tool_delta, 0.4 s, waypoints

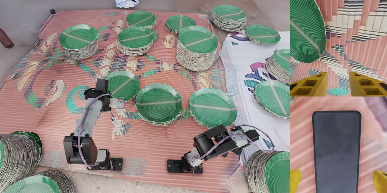R 493 941 298, 16 96 24, 82 1 -57, 91. L -218 801 492, 0 92 38, -4 38 -92, 27. Camera 982, 0 82 57, 100 0 0

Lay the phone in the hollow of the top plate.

R500499500501500501501 L490503507502500502501
